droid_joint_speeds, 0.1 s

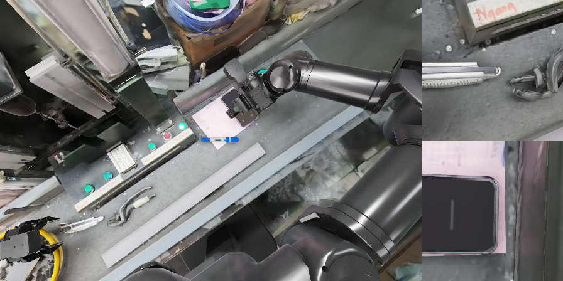R joints 90 -98 -66 -108 -120 49 -34, 358 -398 30, 18 1 -98, 4 -100 0, 99. L joints 33 112 3 -118 24 3 -52, 330 324 91, -9 -27 -96, -95 32 0, 62. Camera 192 -151 758, 17 -11 -98, -56 -83 0

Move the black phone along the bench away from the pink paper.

[0.08, -0.07, 0.05, 0.04, 0.07, -0.12, 0.06, 0.07, 0.00, 0.00, 0.00, 0.00, 0.00, 0.00, 0.00, 0.42]
